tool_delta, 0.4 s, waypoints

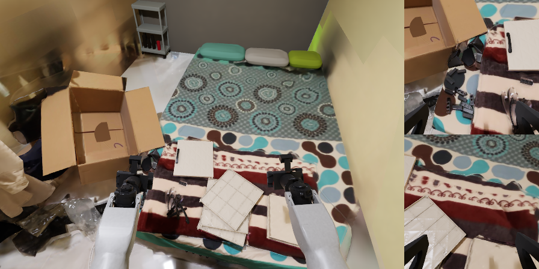R 343 742 440, 7 62 78, 99 -14 3, 89. L -257 739 424, -12 63 77, 99 17 2, 89. Base. Camera 1110, 1 75 66, 100 -1 0

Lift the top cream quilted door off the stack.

B521499500
